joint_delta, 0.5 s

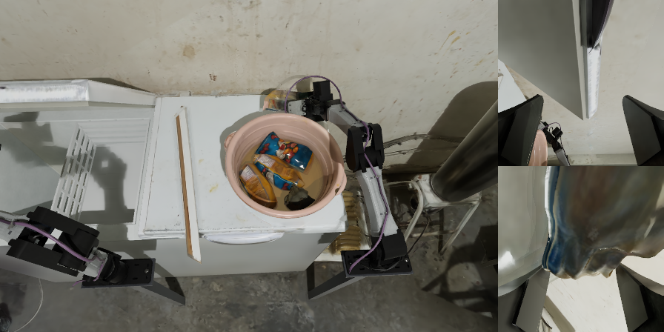R joints 10 162 133 -20 -2 -88, 673 -309 326, 65 15 -74, 74 10 67, 73. L joints 72 75 60 17 70 -89, 256 633 740, 100 3 1, -1 -5 100, 87. Camera -172 21 1338, 48 -3 -88, -4 -100 1

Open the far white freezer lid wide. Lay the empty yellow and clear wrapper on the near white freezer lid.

R506502509463482479460 L503514471509486494500
